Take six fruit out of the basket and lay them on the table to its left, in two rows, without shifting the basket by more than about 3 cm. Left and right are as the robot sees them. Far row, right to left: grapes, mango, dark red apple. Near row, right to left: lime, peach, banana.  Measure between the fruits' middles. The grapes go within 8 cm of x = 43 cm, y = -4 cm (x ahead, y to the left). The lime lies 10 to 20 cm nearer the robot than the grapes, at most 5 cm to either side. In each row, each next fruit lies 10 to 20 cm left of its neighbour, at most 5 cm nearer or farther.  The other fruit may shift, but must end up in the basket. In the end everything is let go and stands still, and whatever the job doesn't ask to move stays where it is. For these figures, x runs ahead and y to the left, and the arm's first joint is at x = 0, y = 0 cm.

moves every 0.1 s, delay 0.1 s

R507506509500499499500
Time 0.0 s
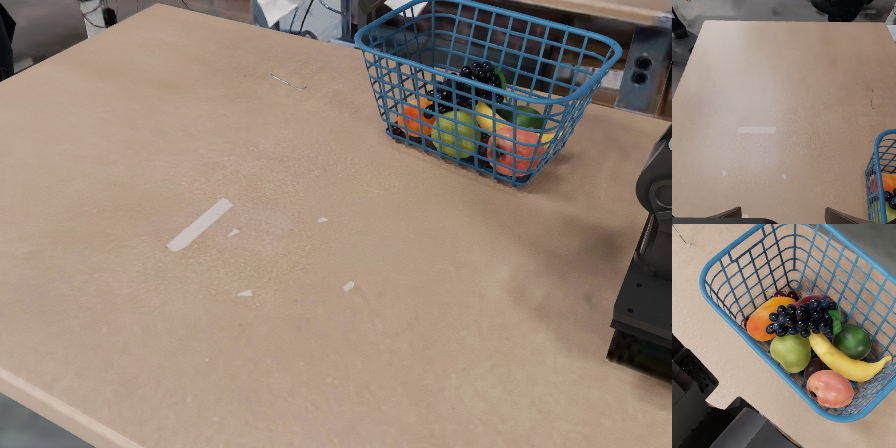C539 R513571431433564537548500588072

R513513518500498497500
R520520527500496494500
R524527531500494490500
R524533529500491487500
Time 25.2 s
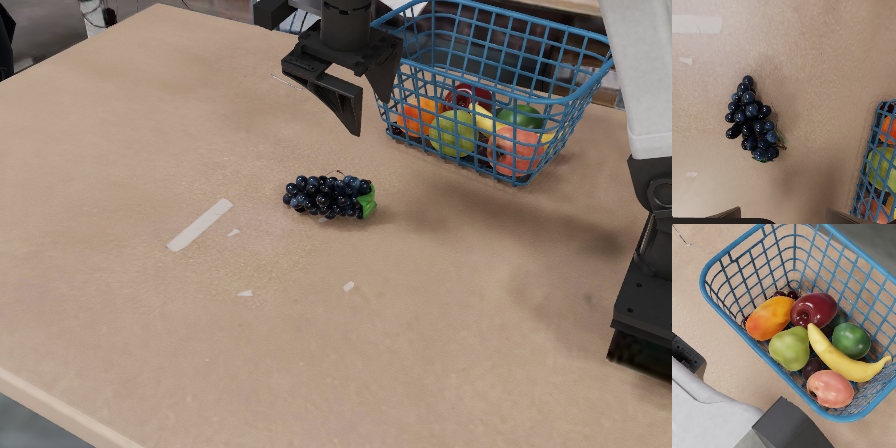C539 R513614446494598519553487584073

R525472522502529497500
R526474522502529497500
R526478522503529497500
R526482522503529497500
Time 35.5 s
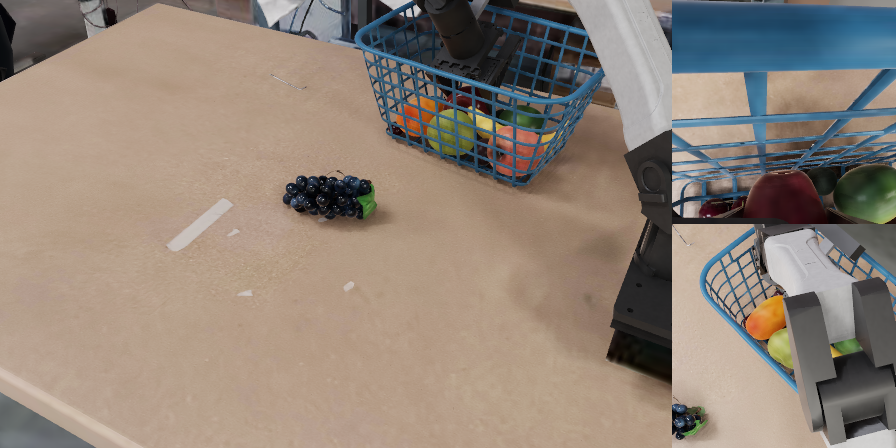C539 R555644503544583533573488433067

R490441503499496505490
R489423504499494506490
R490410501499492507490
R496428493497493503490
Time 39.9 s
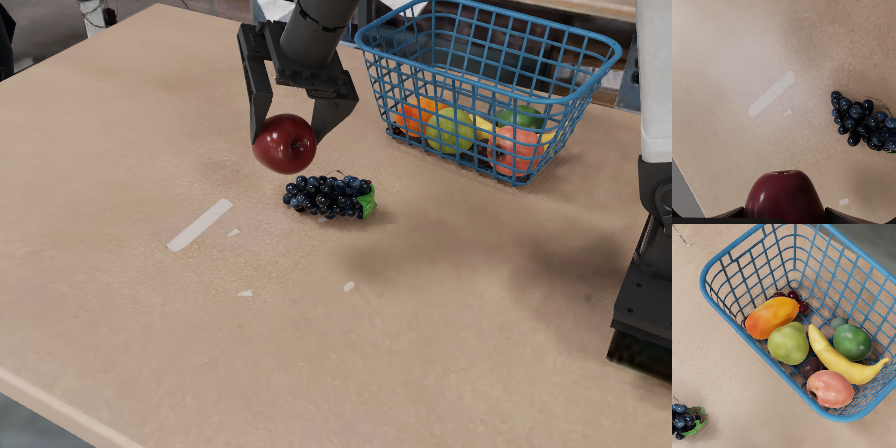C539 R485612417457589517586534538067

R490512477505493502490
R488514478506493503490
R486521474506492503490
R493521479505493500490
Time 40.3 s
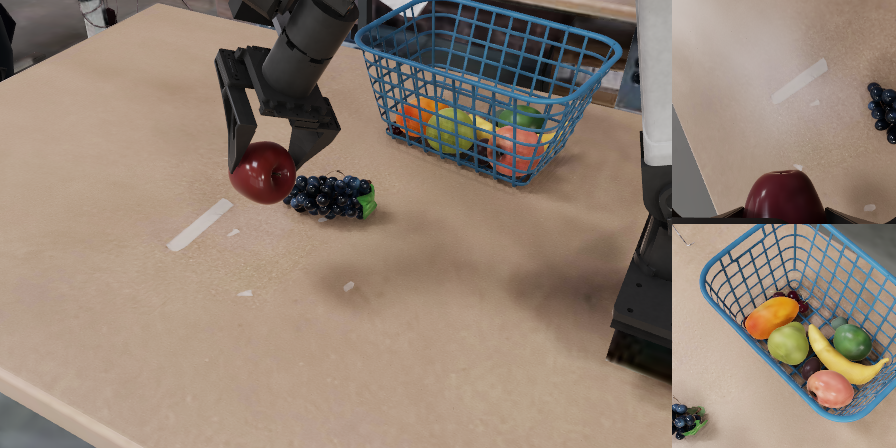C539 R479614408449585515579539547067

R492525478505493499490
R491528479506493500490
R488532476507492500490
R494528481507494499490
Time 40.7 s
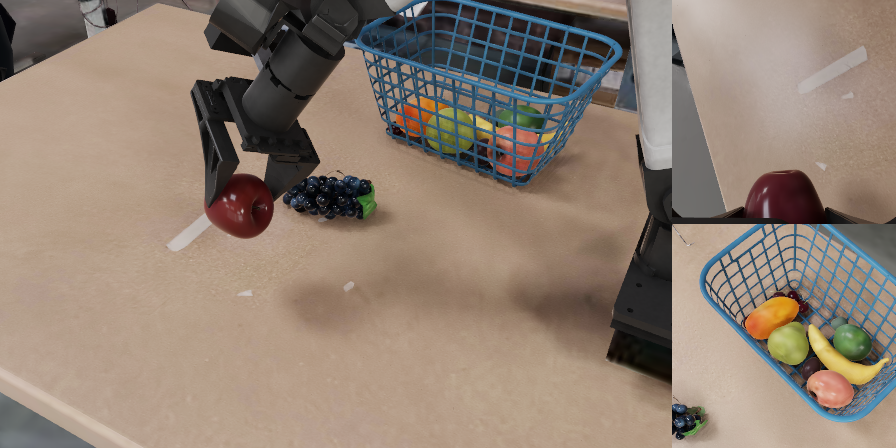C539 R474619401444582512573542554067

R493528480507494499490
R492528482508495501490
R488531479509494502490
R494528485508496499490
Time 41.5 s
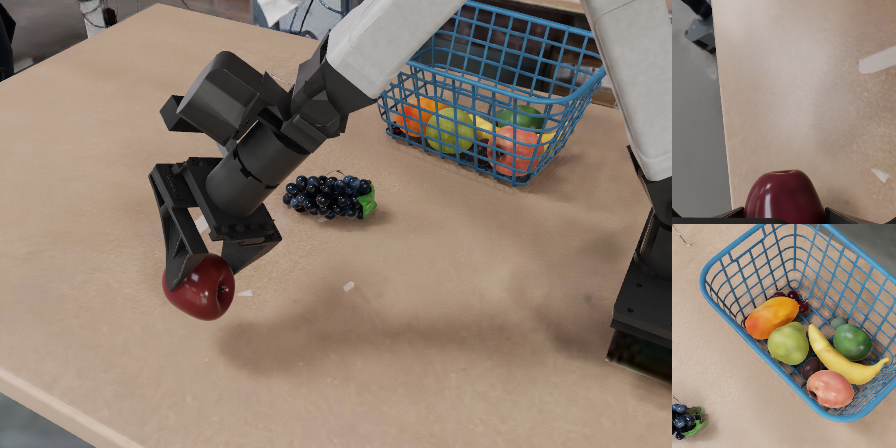C539 R463633384435575507559545567067

R502525494507499498490
R503522498507499498490
R503523499507500498490
R506523499506500496490
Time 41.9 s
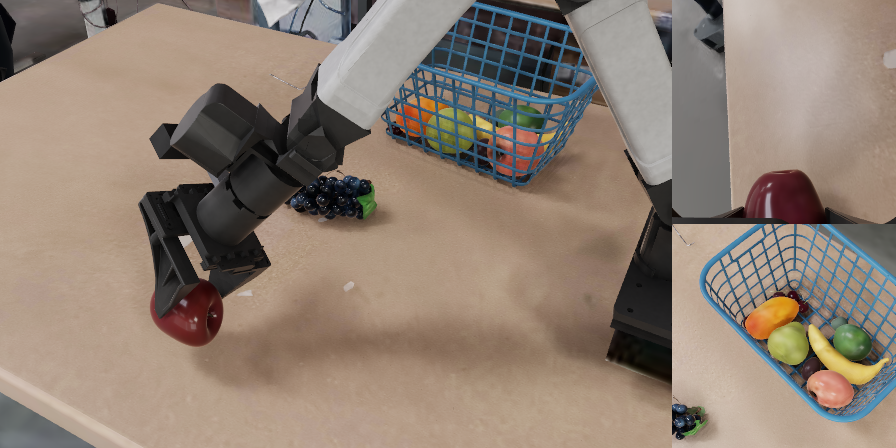C539 R461637381432573506555545570067

R507522500506500496490
R509519502506501495490
R509518503506501495490
R510519503505501495490
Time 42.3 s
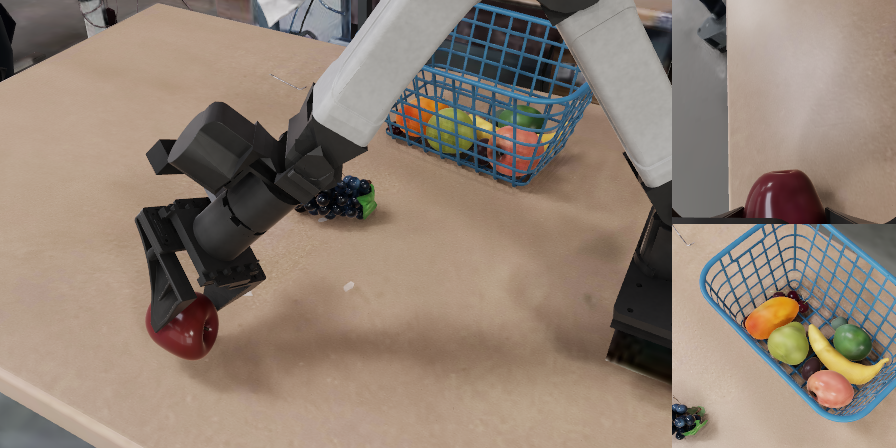C539 R460640380431572506554545571067

R510521503505501495490
R511522503505501494490
R512519503505501494490
R513516503505501494490
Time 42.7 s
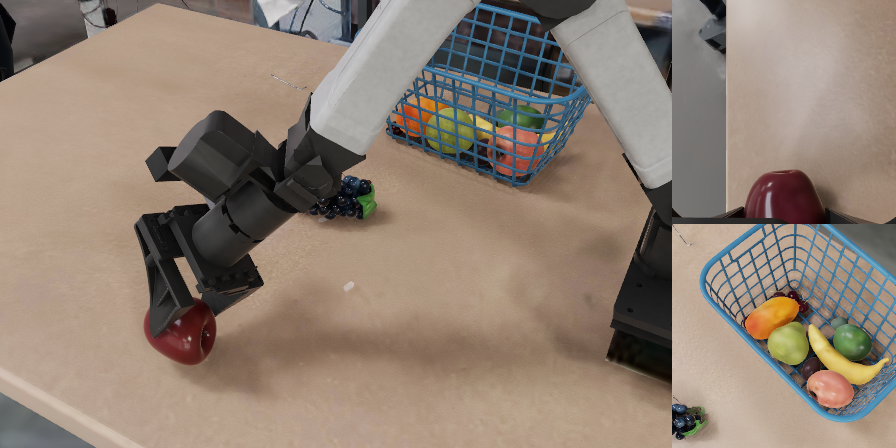C539 R459642380431572506553545571067

R512514503505501494490
R512513503505502494490
R513514504505502494490
R513514503504501494490
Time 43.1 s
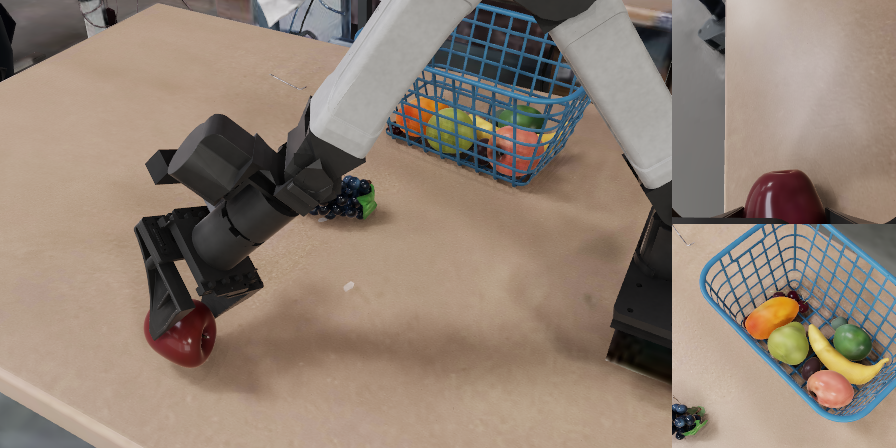C539 R459643380430571507553545572067

R512512503503501494514
R508508503502501495507
R505504502501501497507
hold
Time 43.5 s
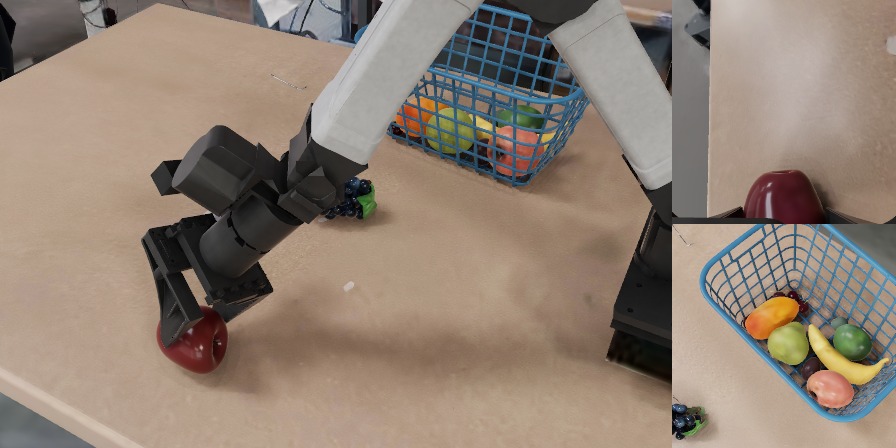C539 R462646380434574510556540573071

hold
hold
hold
hold
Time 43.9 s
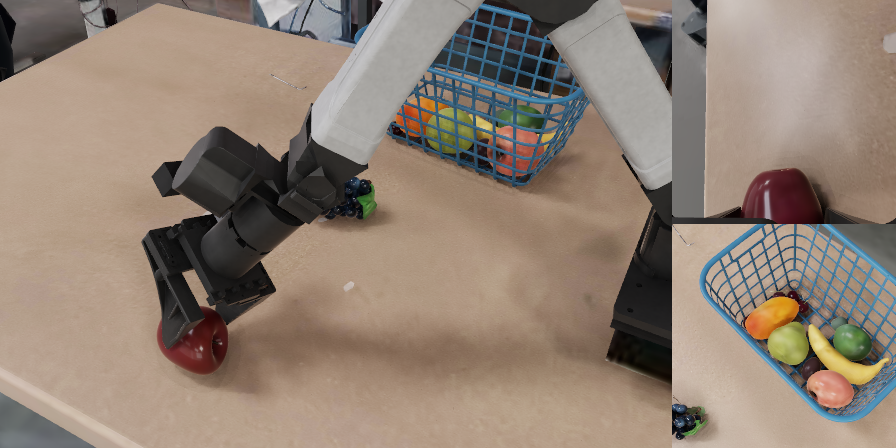C539 R463646381435575511557539573073

R499498499
R499498499
R499498500
R499498500
R498498500
R498498500
R498498500
R499498500
R499498500
R499498500
R499498500
R499498500
R499498500
hold
R499498500
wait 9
R508486502499501500500
R518473504498502500500
R529457513496505498494
R534446522494508497494
R536446535493512495495
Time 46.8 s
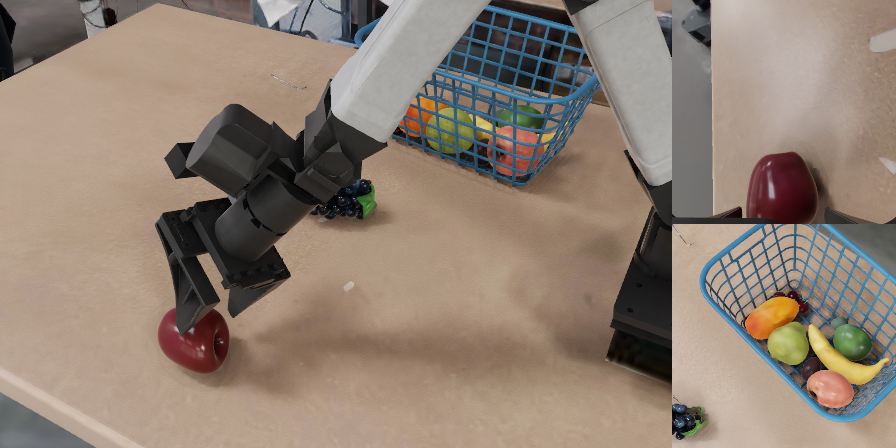C539 R468638381435575510557540571067

R541454543492514492500
R549468546491515488500
R554478545491515485500
R550486539491513485500
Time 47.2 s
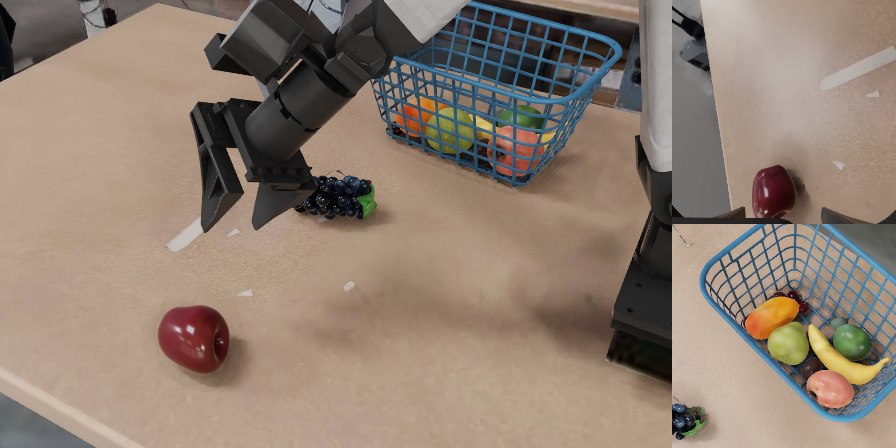C539 R476618396437576515567544559066

R544488534492511487500
R536487529493510490500
R524488519495507494500
R521485521496507495500
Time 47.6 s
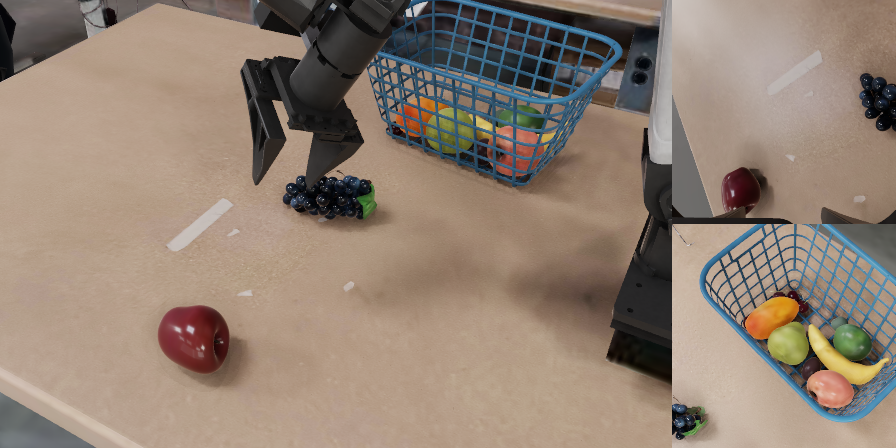C539 R489614410450585517580539545066

R521483525496507495500
R524481532496509495500
R520484526498508496500
R522484525498507496500
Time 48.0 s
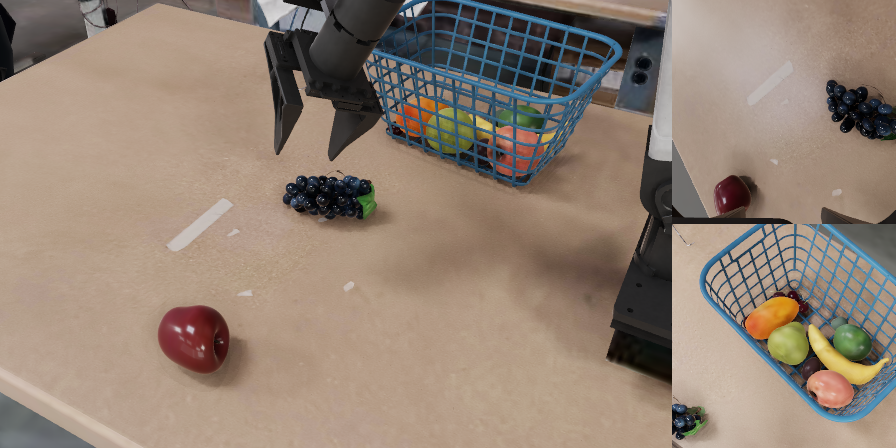C539 R494610418454587518585537537066

R523485525498507495500
R525483531497508495500
R520485527498507496500
R521486527499507496500
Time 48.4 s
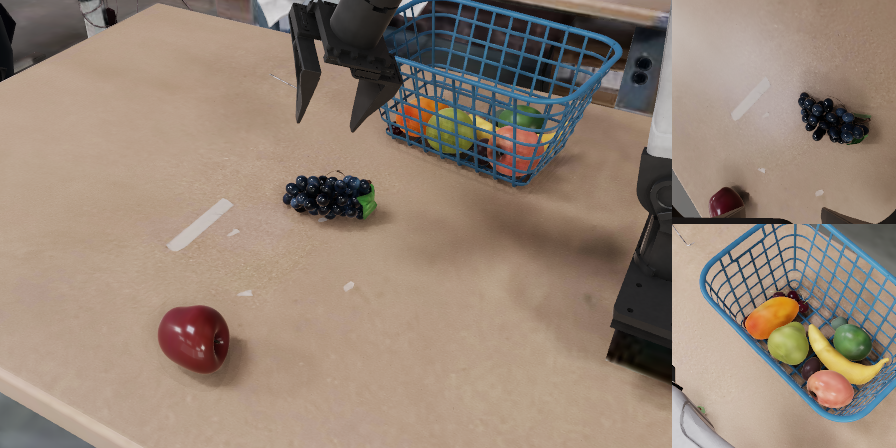C539 R500605429460589521590535526066

R522488526498507495500
R525487531497508494500
R521490527498507495500
R521495528498507494500
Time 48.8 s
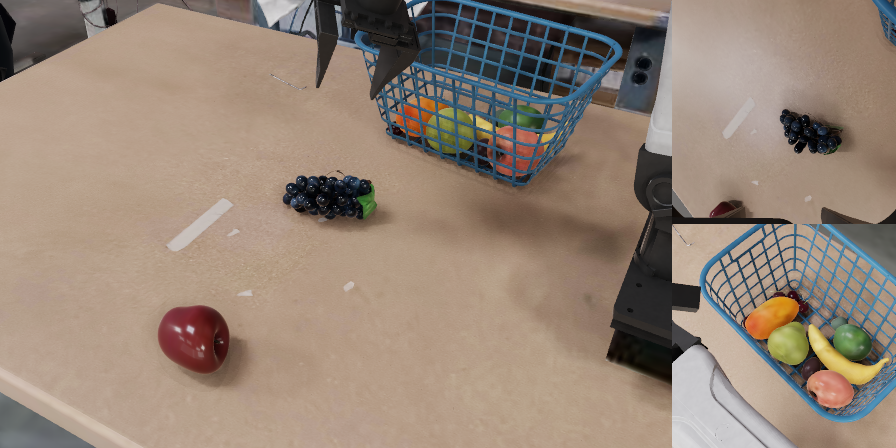C539 R506598439463590524593534517066

R523501526497507492500
R526501531496509491500
R522501527497508492500
R523501528497508493500
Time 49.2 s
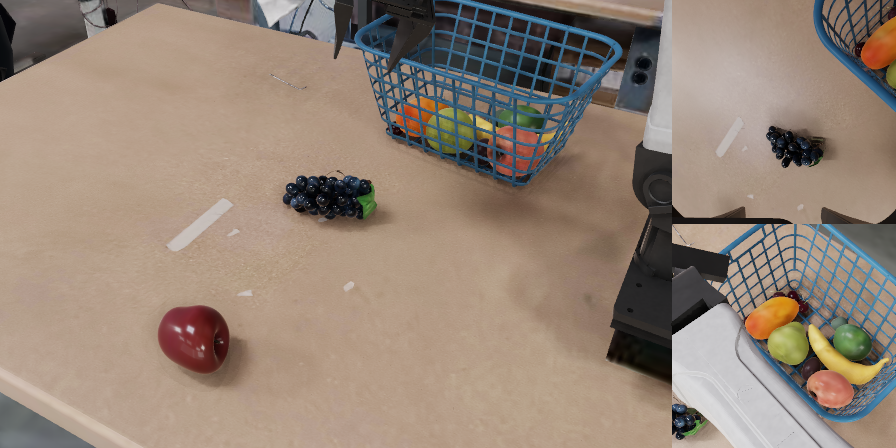C539 R510596446468591525595531509066

R524502529497509492500
R526502535497510492500
R523503529498509493500
R523505529499509492500
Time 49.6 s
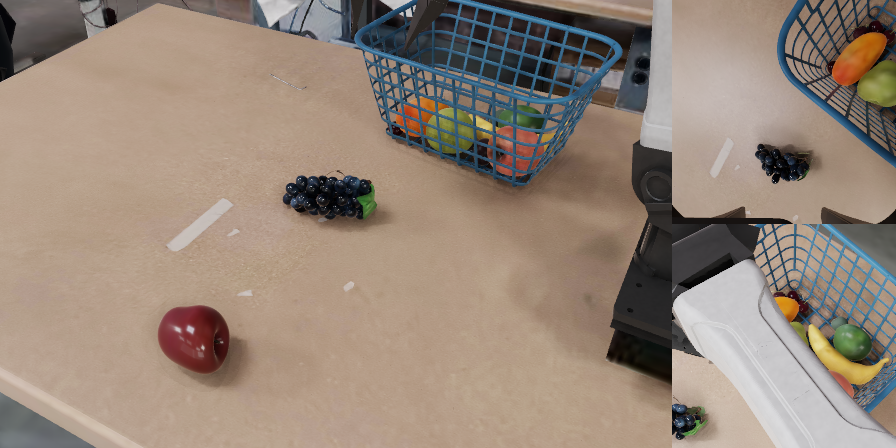C539 R517593458474593528596527497066

R524507529498510492500
R525507537498511491500
R523508531499510492500
R524512531499511492500
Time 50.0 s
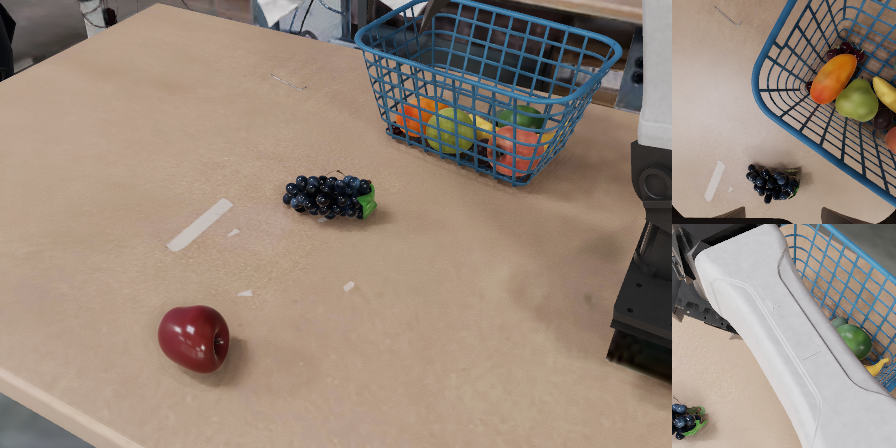C539 R522593468482594530597523488066

R524516530499512492500
R524518537499513492500
R521517532499512493500
R521522530500512493500
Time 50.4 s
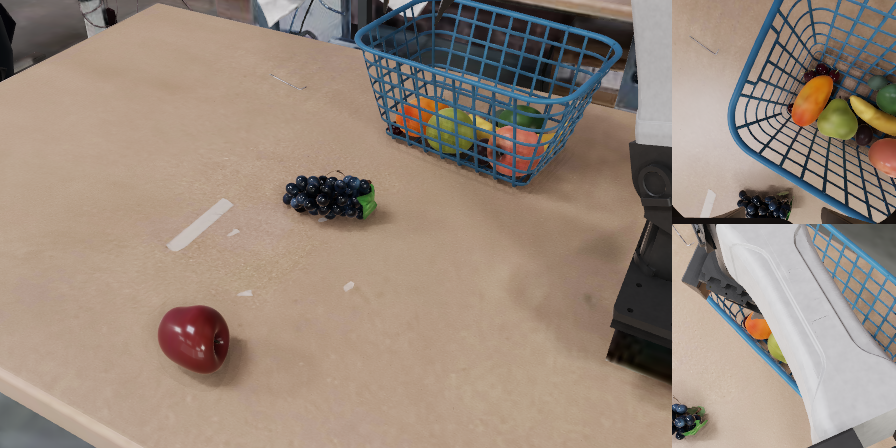C539 R527596478490594532596518478066

R519527529500512493500
R519531533501513492500
R516527531502511494500
R514531530503511494500
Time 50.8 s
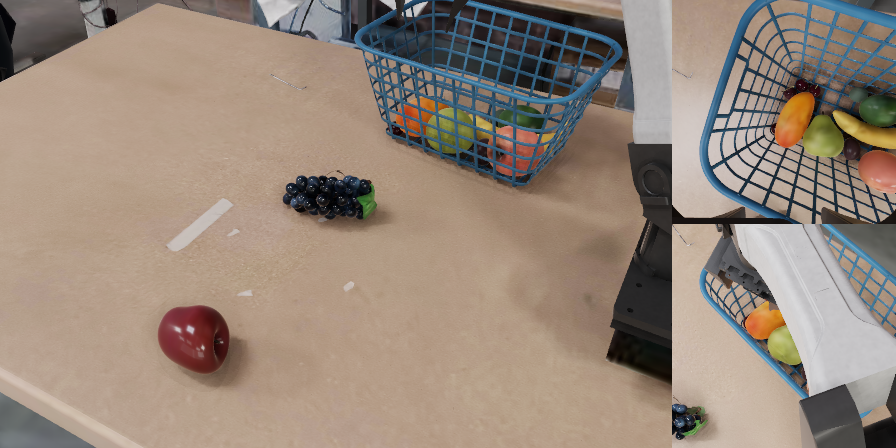C539 R532601483497595531594513469066

R511534529504511494500
R509540529505511494500
R509538525503509494500
R509537520503508494500
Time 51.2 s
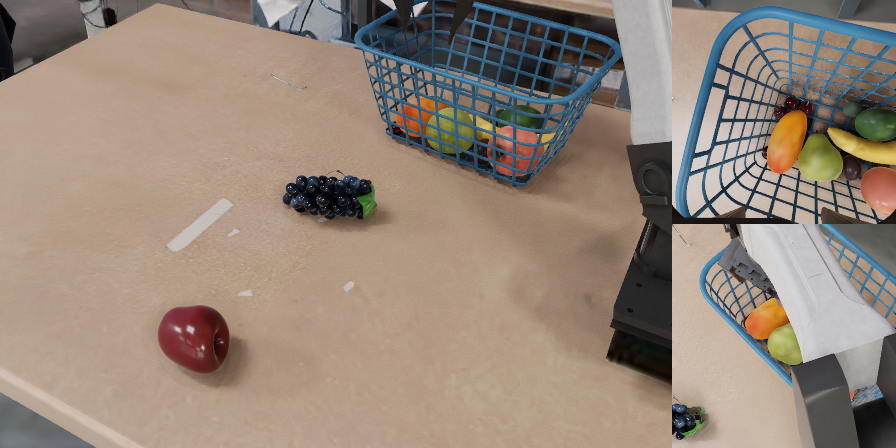C539 R534609490504594534592510462066

R509534517502507495500
R508532515502506496500
R507531512501505496500
R508530510500504496500
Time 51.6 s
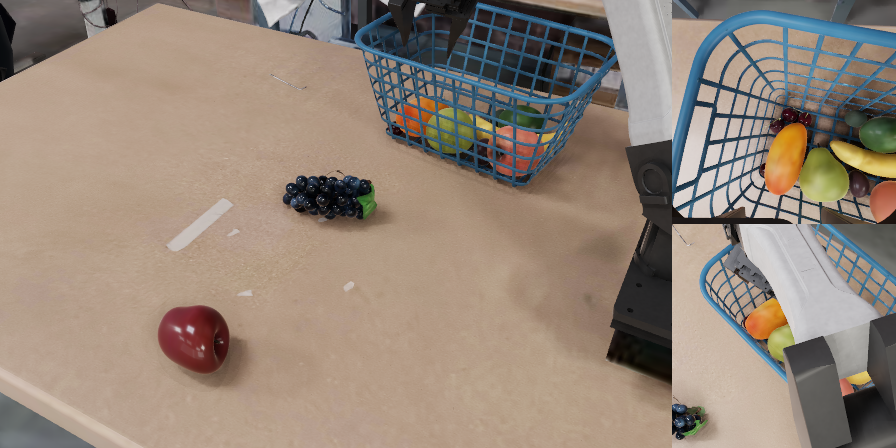C539 R534616494508593536590508458066

R508527508500504496500
R508525508500504496500
R508525507500504497500
R508525506500504497500
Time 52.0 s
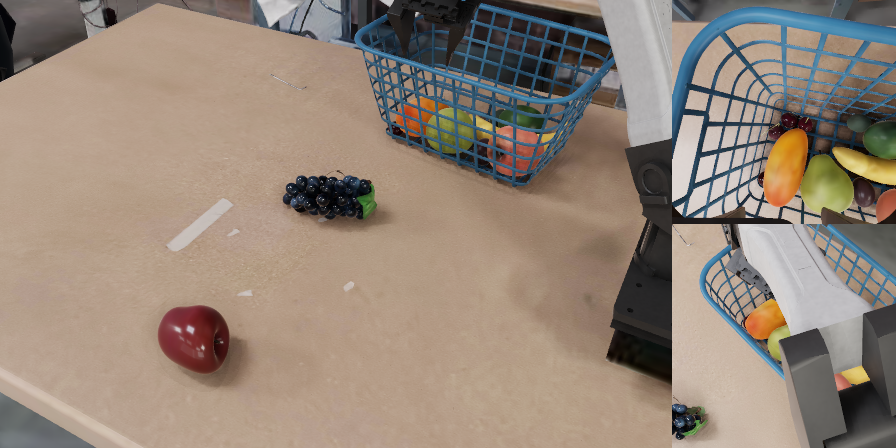C539 R534619495510592537590507457066

R508525506499504497500
R508523505499503496500
R508520504499503497500
R507516504500502497500
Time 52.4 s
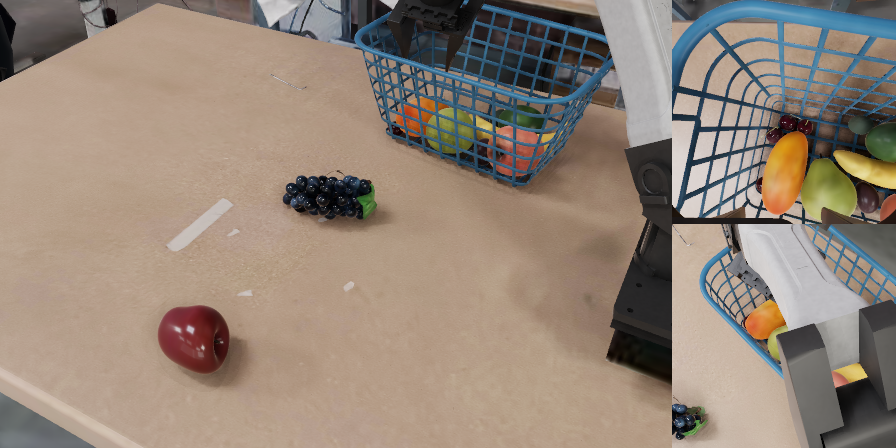C539 R535622496511592536589506456066

R507514504500502498500
R507514503499502497500
R507514502499502497500
R507513501499502498500
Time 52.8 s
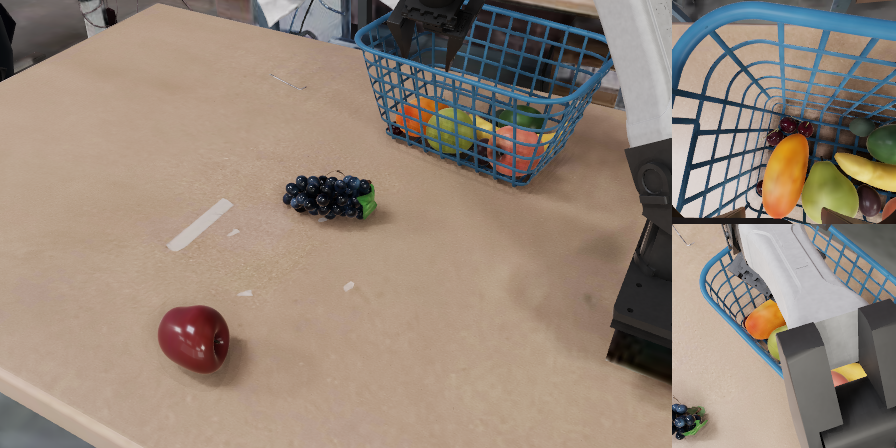C539 R535623496512592537589506455066

R505510501
R502505501
hold
R498499501
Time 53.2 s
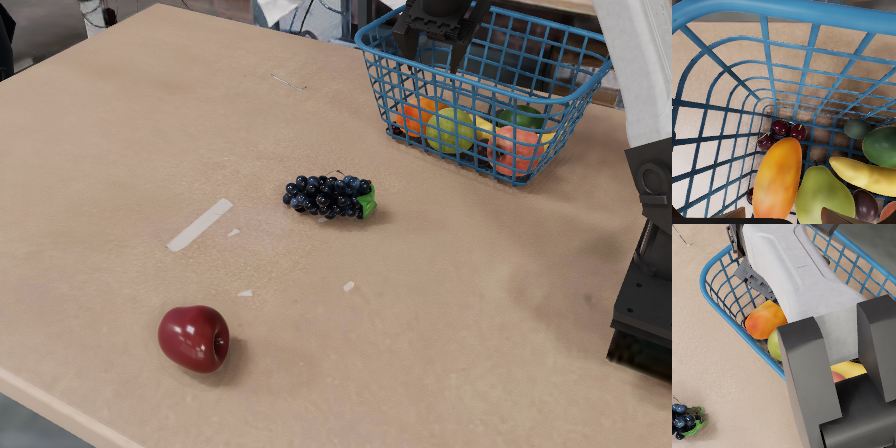C539 R537626496514592536589504454066

R498498501
R498498500
R499498500
R499498500
R499498500
R499498500
R499498500
R499498500
R499498500
R499498500
R499498500
R499498500
hold
R499498500
R500505502
R501512505500499500500
R502522508500498500500
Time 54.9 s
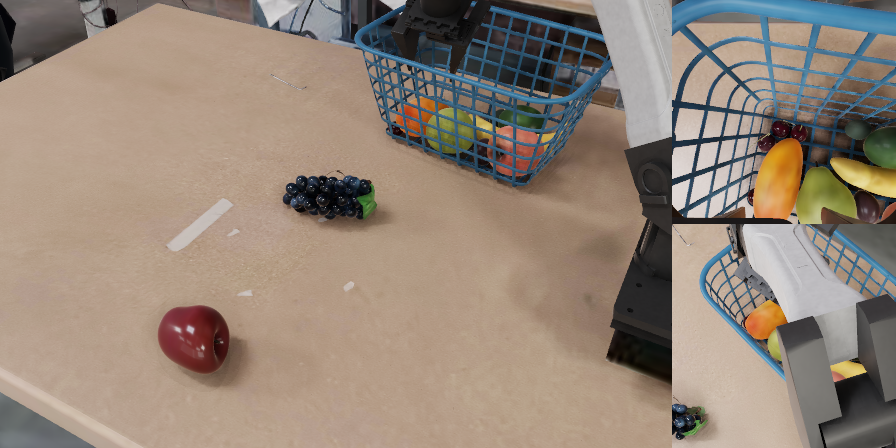C539 R536626497514592536588505454066

R504533510500497500500
R507541510499497500500
R508542509498498499500
R507533506498498500500
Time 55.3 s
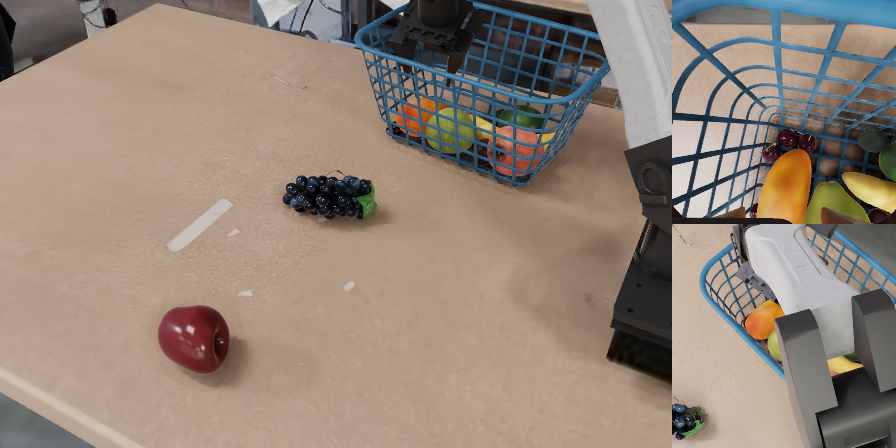C539 R537632500513592538589506455066

R505526506
R504521506
R504521505
R505520502
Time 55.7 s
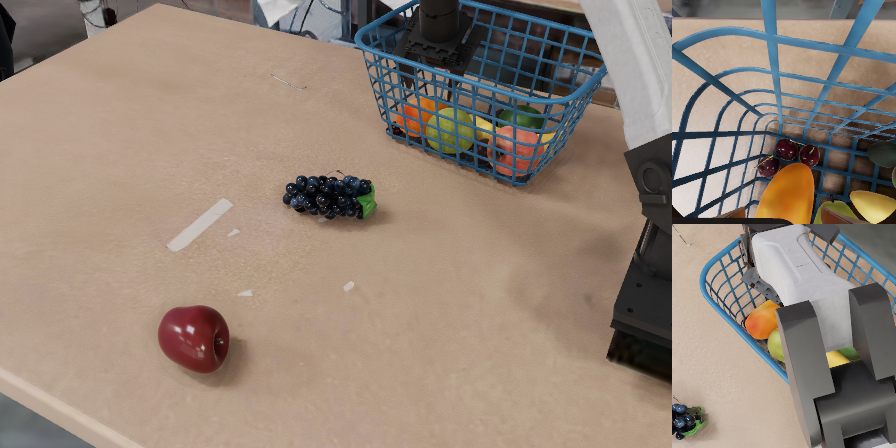C539 R537638502512591538589507456066

R505519501497499499500
R505517501
R504517502
R504514503
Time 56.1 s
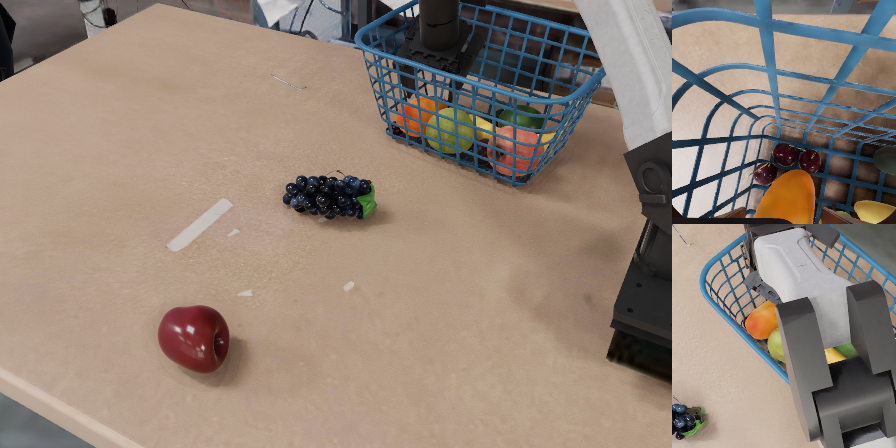C539 R538643503513592537590505456066

R504512505
R503511506
R503509506
R502508504
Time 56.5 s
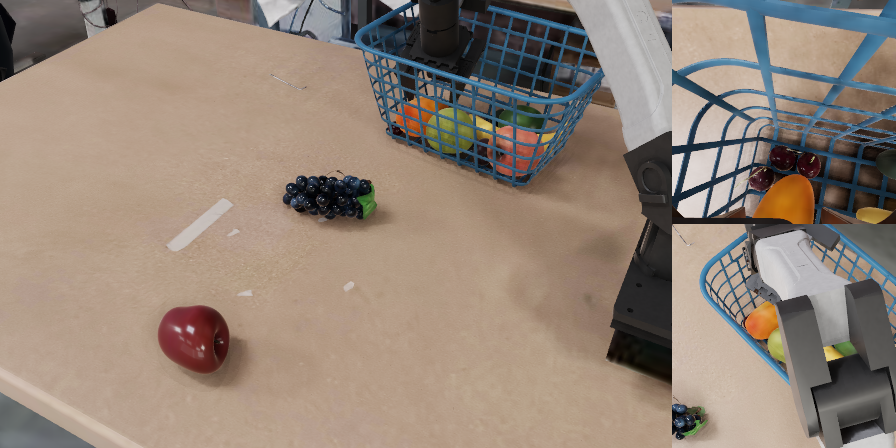C539 R538645503513592537589505456066

R502507503
R502506502
R502506502
R502506502
R502506502499499500460
R502504501500500500460
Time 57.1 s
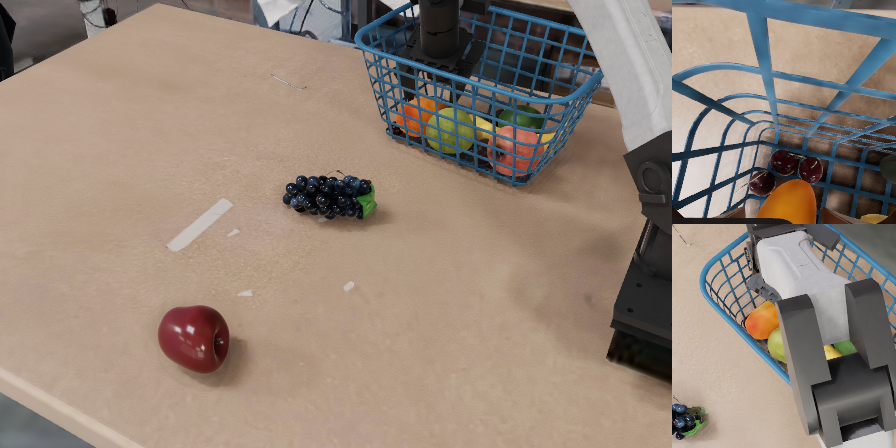C539 R539646504513592537590505456053

R501502500500500500460
R501501499500500500460
R501502498499500500460
R501502498499500500460
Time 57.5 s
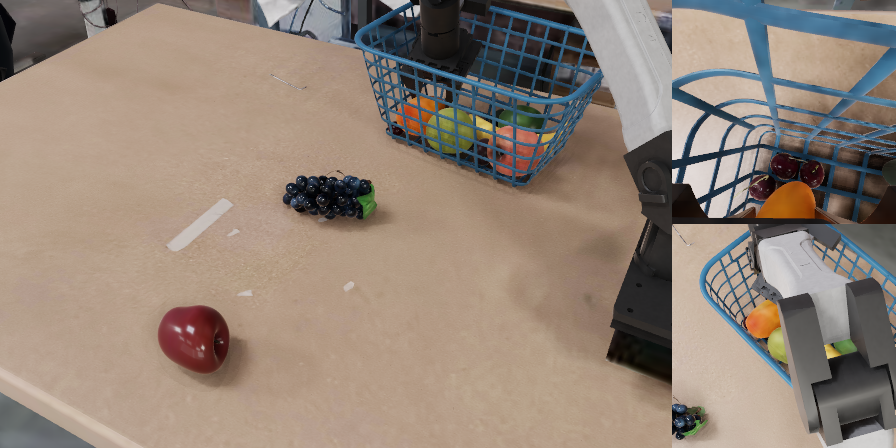C539 R539646505512592537590506456048

R501501498
R501501498
R501501498
R501501498
R501501498
R501501498
R501501498
R501501498
R501501498
R501501498
R501501498
R501501498
R501501498
R501501498
R500501498
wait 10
R500491497
R500480496
R501460497501500500490
R502440500
R500418507504498502490
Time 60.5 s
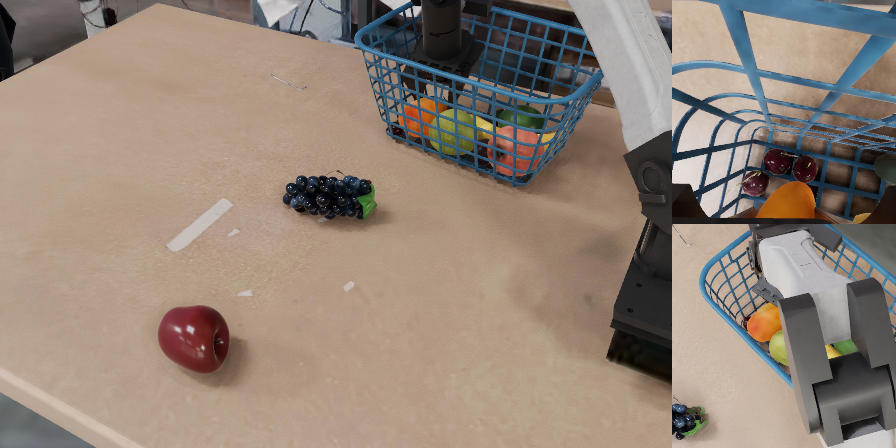C539 R540645502514593533590502456047

R497423513507498503490
R497414518509498504490
R496412512508496503490
R496429509506496503490
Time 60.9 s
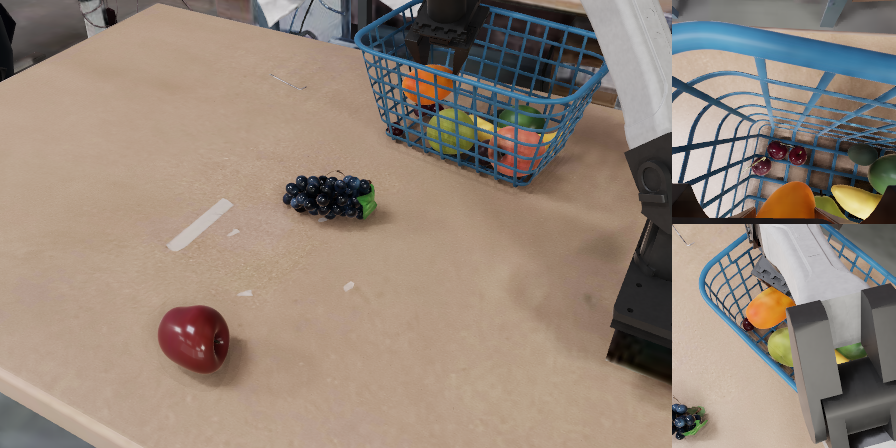C539 R540629503513593534590502457047

R495424504506494503490
R488424489502490501490
R480418479501486500490
R481435482502488501490
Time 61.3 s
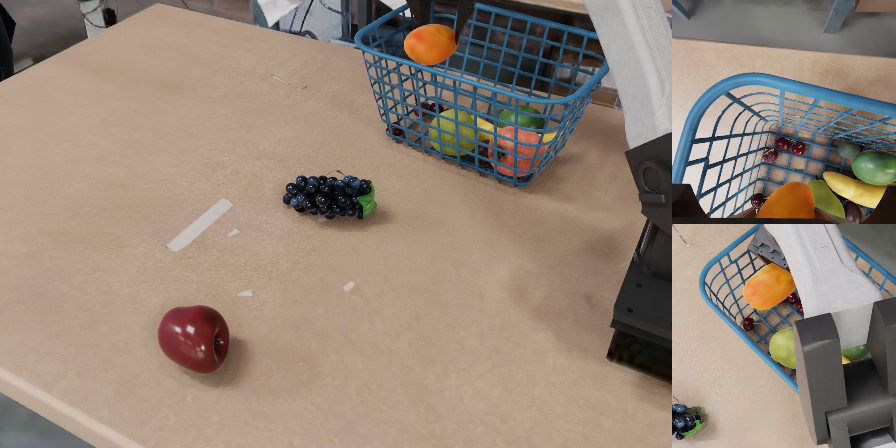C539 R539612504511593535592503461047

R477456472499486500490
R475471463496485499490
R473469462496484499490
R477467474500487501490
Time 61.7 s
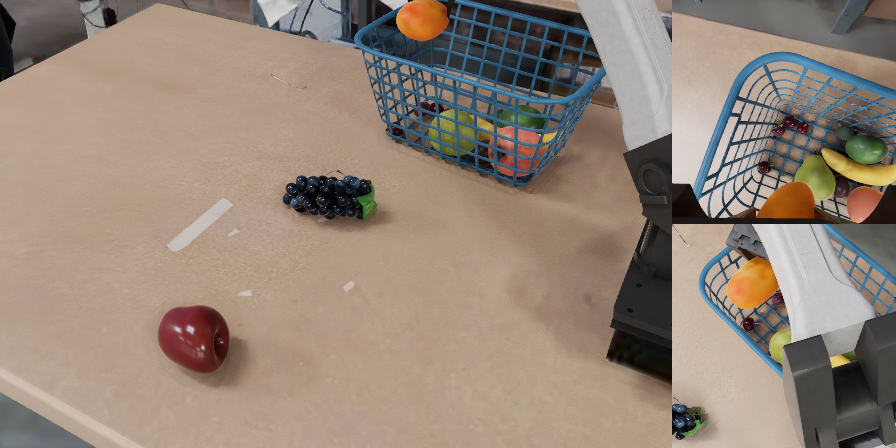C539 R534603495509595531596499473047

R474465476503487503490
R473468475504486504490
R470468470504485504490
R474469477505488504490
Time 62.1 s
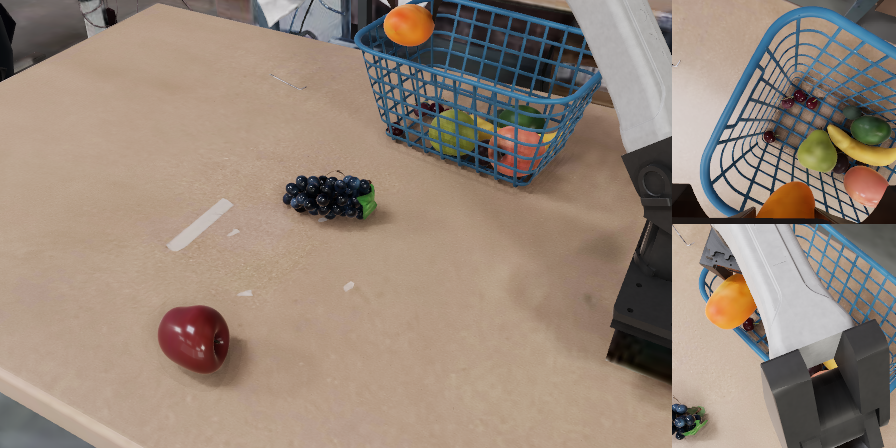C539 R527601484508596526599496488047

R470472477506487505490
R470477475506486506490
R468481471506484506490
R471478482508487507490
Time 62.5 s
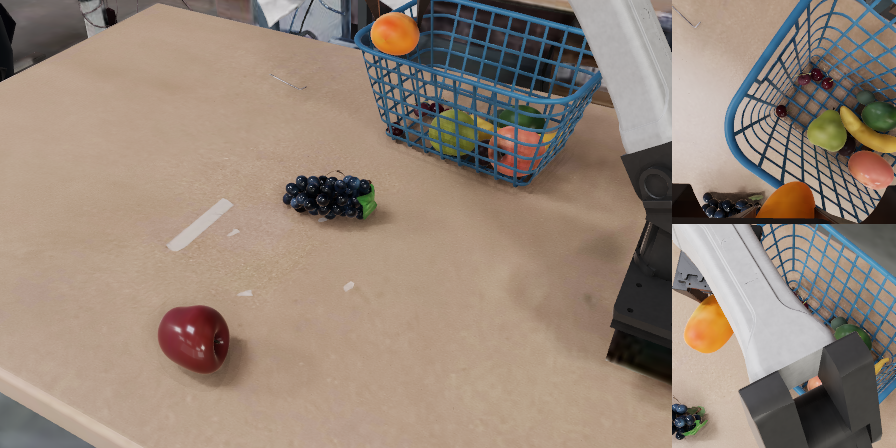C539 R521600475506597524600494499047

R466480485509487509490
R465484485510487510490
R463488479509486509490
R468485486509489509490
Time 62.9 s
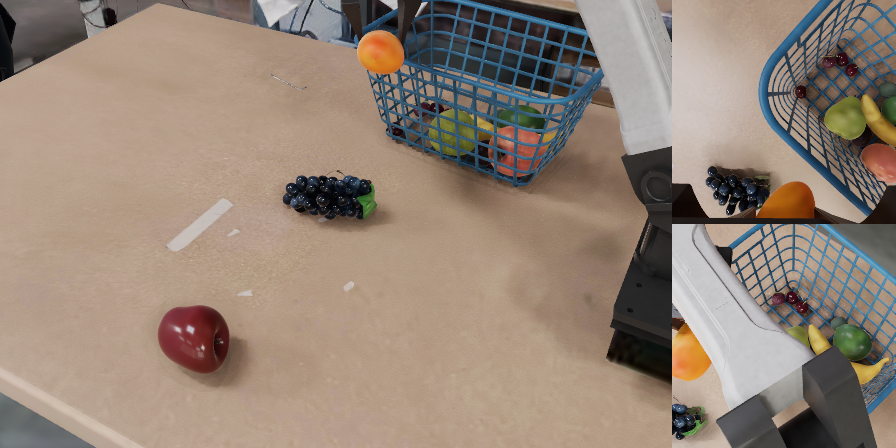C539 R515603464503597523599494513047

R464486487510488511490
R464489486510488511490
R463492481510487511490
R466488489510489511490
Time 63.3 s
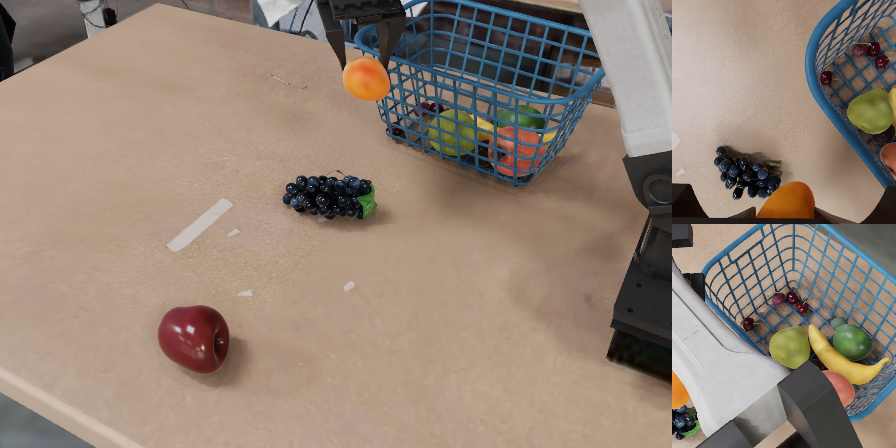C539 R509608456499597523597495525047

R463490488510489511490
R462491488510489512490
R461495483510487512490
R466490489509490511490
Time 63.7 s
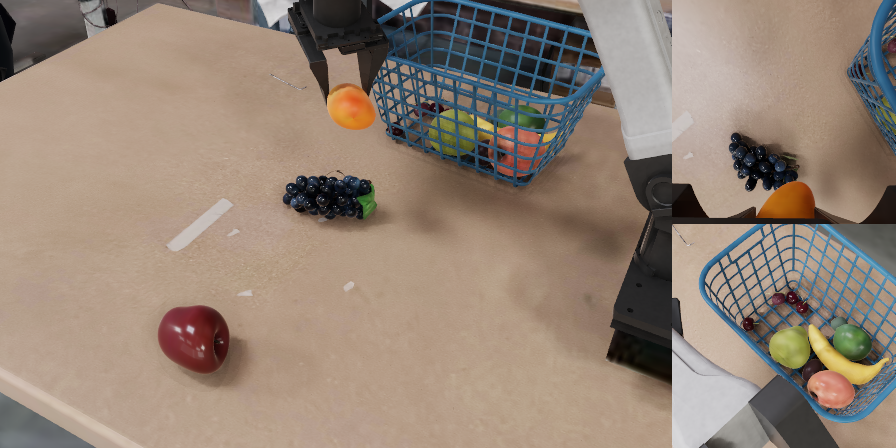C539 R504613449496597524594496534047

R464491488510489512490
R461493489510489513490
R460499484510488512490
R465494490509491511490
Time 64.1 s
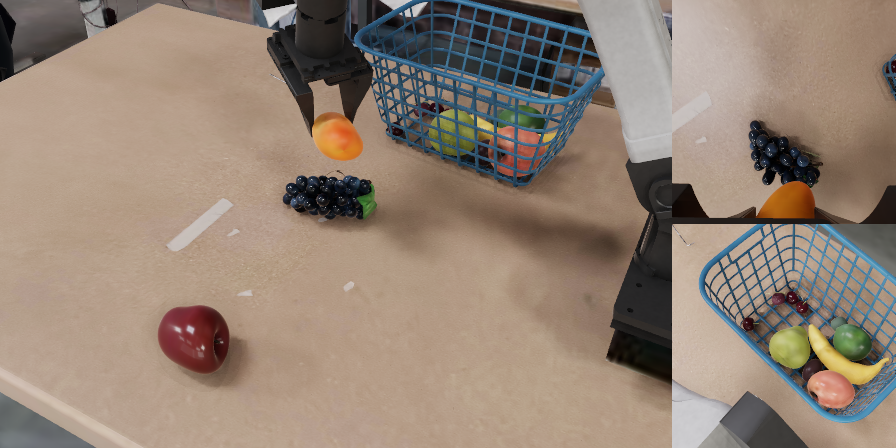C539 R499619441491596525590497544047

R462495489510490512490
R462499489510490511490
R461505485510489511490
R465500491509492510490
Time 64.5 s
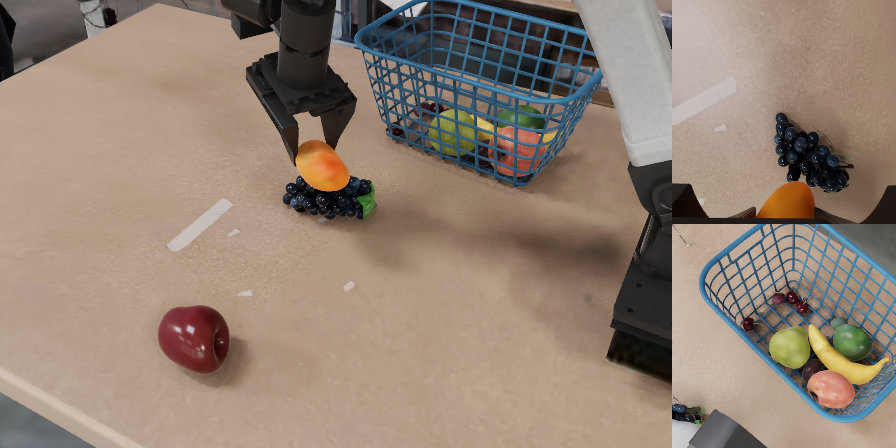C539 R493624434486595527585498553047

R463505489508491510490
R463510489508491509490
R463519485508490508490
R469515489507492506490
